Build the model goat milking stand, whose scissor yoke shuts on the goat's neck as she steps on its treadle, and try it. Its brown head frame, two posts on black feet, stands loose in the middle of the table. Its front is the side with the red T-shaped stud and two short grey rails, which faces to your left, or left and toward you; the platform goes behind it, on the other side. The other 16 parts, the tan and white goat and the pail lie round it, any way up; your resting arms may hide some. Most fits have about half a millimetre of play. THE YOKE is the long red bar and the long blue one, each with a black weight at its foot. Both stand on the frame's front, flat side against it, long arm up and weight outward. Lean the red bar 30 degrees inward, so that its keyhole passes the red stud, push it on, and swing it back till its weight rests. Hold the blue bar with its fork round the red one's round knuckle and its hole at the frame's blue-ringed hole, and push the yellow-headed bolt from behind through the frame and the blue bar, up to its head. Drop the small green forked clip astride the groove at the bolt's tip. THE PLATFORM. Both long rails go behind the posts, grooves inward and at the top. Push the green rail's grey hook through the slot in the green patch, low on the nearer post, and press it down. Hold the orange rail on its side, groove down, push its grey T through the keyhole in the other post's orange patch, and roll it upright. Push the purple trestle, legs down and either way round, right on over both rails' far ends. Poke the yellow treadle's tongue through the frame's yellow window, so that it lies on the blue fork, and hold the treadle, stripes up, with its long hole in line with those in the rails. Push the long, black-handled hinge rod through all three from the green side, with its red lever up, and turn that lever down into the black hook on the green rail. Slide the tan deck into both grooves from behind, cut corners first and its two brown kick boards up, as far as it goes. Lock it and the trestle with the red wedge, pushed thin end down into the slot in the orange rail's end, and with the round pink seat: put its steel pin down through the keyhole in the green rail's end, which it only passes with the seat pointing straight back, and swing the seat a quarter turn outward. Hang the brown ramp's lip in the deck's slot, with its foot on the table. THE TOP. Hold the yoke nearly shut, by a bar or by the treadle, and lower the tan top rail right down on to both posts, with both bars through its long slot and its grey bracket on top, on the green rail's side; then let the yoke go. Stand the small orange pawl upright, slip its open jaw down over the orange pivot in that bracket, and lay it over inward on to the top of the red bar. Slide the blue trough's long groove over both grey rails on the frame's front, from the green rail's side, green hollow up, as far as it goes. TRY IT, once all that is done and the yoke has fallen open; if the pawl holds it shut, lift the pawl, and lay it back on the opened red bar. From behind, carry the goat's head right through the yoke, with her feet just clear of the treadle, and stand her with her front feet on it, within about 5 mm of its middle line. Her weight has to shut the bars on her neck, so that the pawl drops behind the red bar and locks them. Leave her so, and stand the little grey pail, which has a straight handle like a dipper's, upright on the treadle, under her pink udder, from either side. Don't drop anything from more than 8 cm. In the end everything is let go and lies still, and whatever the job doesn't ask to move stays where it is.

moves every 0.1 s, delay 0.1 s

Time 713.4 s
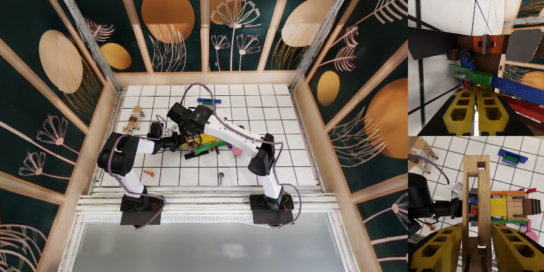C560 R483689363486587547596500528042 L478730370586543528542410512000

R501511499
R500507500
R499503500
hold
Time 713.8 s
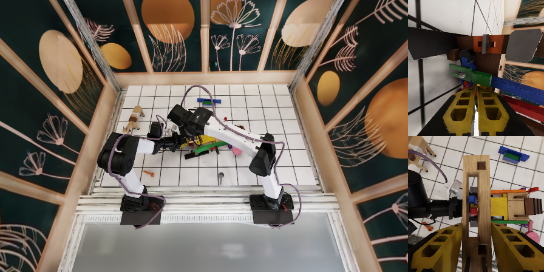C560 R483692363487587547596499528042 L478730370586543528542410512000

hold
R499503500
R498504501
R499506500
R500507499499500499490
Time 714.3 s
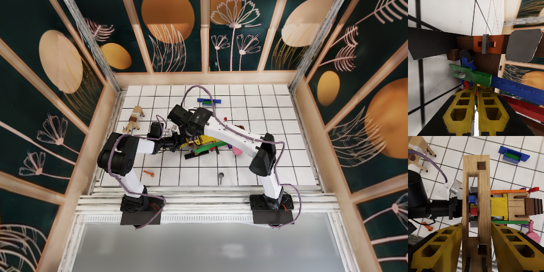C560 R483692363487587547596499528042 L478730370586543528542410512000

R500506499
R499503500
R499503500
R499503500
R499503500
R499503500
R499503500
R499503500
R500503500
R499503500
R499503500
R499503500
R499503500
R500503500
R500503500498500499490
R500503500
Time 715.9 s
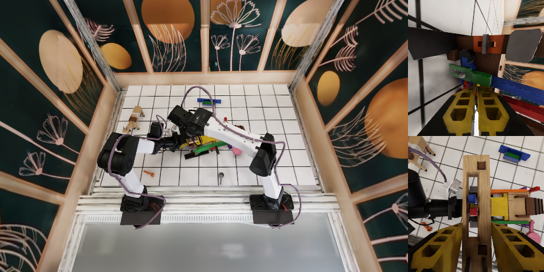C560 R483693363487588547596499528042 L478730370586543528542410512000

R500503500
R500503500
R500503500
R500503500
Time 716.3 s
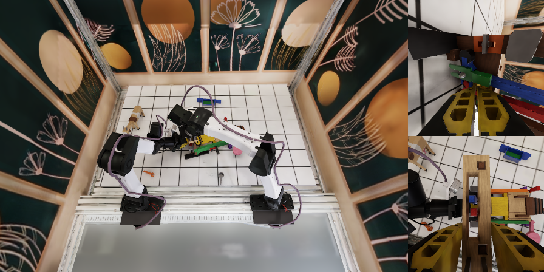C560 R483693363487588546596500528042 L478730370586543528542410512000

R500503500
R500503500
R500503500
R500503500
R500503500
R500503500
R500503500
R501503500
R501503500
R501503499
R500503499
R499503499
R499503500
R499504501
R500504501
R501504501
R501504500
R501504499
R500504499
R499504499
R499504500
R499504501
R500504500
R500504500
R500504500
R500504500
R500504500
R500504500
R500504500
R500504500
R500504500
R500504500
R500504500
R500504500
R500504500
R500504500
R500504500
R500502499
R500500499
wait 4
R501501498499500499514
R503501498499500499513
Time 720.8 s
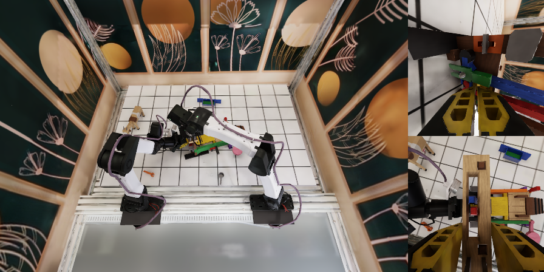C560 R483693363487588546596499528042 L478730370586543528542410512000

R506498494498500498512
R511487491499501498500
R510467488502501501500
R507454486503500503500
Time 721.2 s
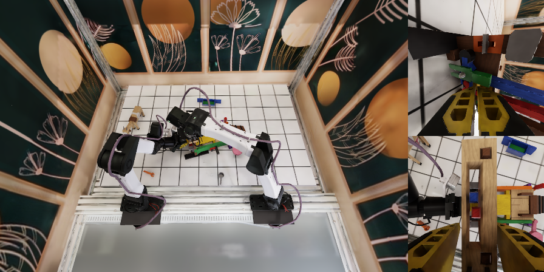C560 R483697362490590542596497528053 L478730370586543528542410512000

R505455488504500504500
R505465490504500503500
R507479489
R507481490
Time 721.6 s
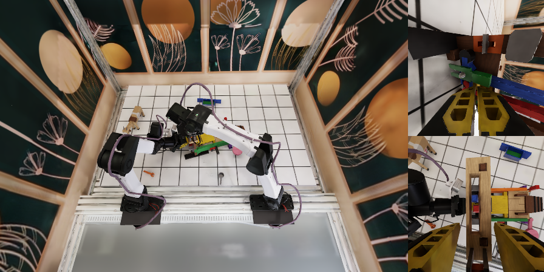C560 R483691361488589543596500528053 L478730370586543528542410512000

R506480492
R506480492503500501500
R505480494503500502500
R505481497503501502500
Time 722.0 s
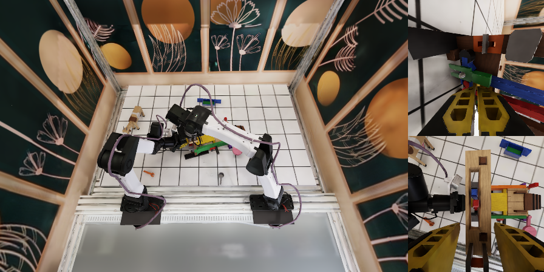C560 R483691359489590542596498528053 L478730370586543528542410512000

R505482500504501503500
R505484501503501503500
R503488501502500502500
R502495500
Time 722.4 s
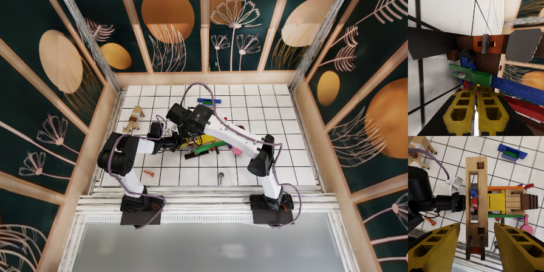C560 R484686359488589545596499528053 L478730370586543528542410512000

hold
R500503501
R499503501
R499503501
R499503501
R499503500
R499503501
R499503501
R499503500
R499502500
R500503500 L499498498498500501500
R500503500 L498496496
R499502500 L498494495497501501500
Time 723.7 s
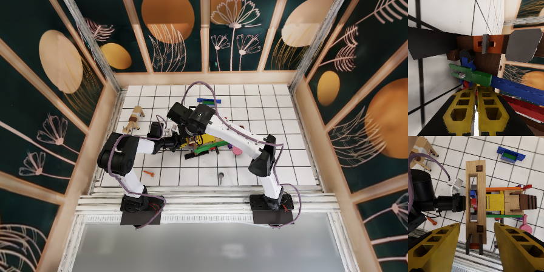C560 R484685359487588545596500527053 L478730370586544528542410512000

R499502500 L497491494
R500502500 L492490491498503500500
R500502500 L487490486498504500500
R500502500 L477483489500502500500
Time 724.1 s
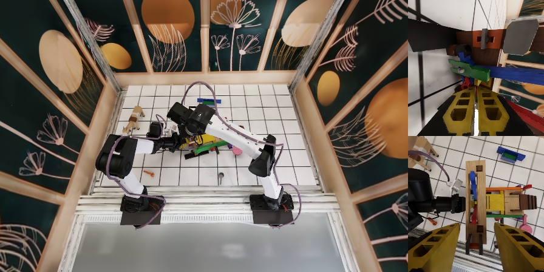C560 R484685359487588545596500527053 L477729368585545526543411514000

R500502500 L468476495502499499500
R500502500 L476479497503499499500
R500502500 L488487496
R499502500 L498496492499503499500
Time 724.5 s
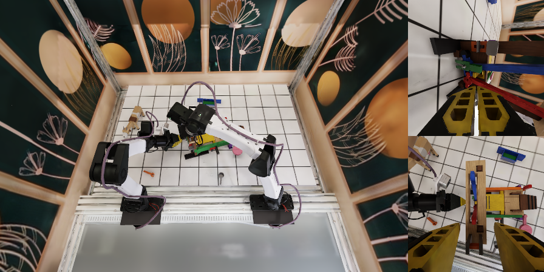C560 R484685359487588545596500528054 L468723368584544530543410512000

R499502500 L500498493498503499500
R500502500 L500497495
R500502500 L500496496
R499502500 L500496497
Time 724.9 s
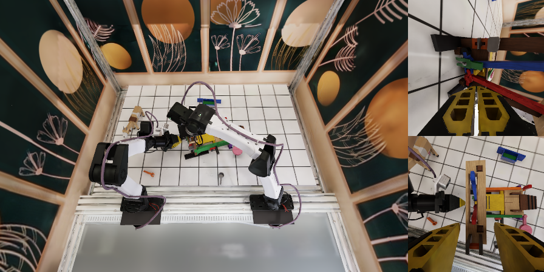C560 R484685359487588545596500528054 L468723367585545528543411512000

R499502500 L501497498
R499502500 L500497499
L500497501
L500498501
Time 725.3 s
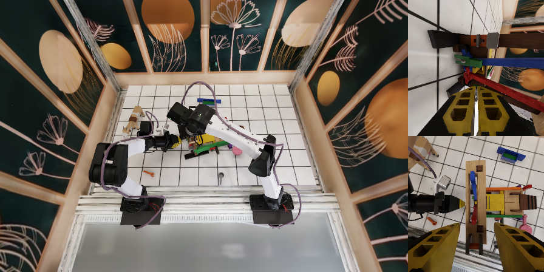C560 R484685359487588545596500528053 L469722366586544526542410512000

hold
hold
hold
hold
